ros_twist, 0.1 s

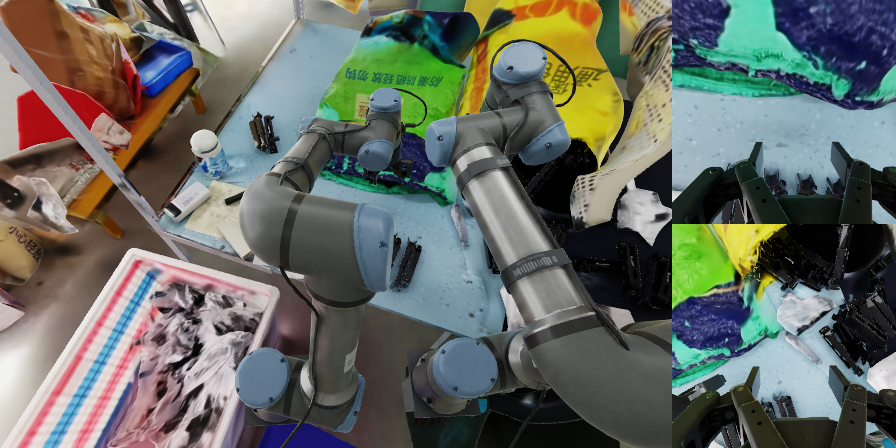R 465 -319 330, 21 -16 -97, -70 -72 -4, 71. L 551 -121 119, -2 -12 -99, -22 -97 12, 69. Camera -120 48 1013, 51 -1 -86, -4 -100 -2

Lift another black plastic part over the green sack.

right_twist: {linear: {x: 0.000, y: 0.000, z: 0.000}, angular: {x: 0.00, y: 0.00, z: 0.00}}
right_gripper: {position: 0.070}
left_twist: {linear: {x: 0.394, y: 0.291, z: 0.076}, angular: {x: -0.30, y: -0.01, z: 0.39}}
left_gripper: {position: 0.070}
